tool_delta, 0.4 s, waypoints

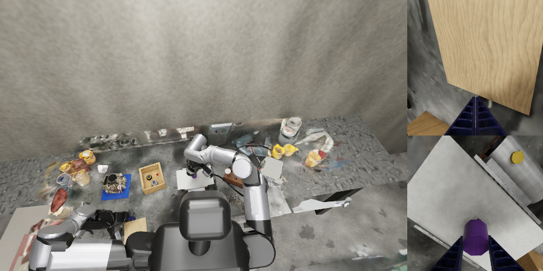R -68 1029 530, 0 100 0, -58 0 -82, 32. L -411 1141 306, 54 82 17, -81 56 -15, 3. Camera 1155, -1 78 62, 100 1 0

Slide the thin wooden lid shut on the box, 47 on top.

R505497459500500500514 L495490486501500503501
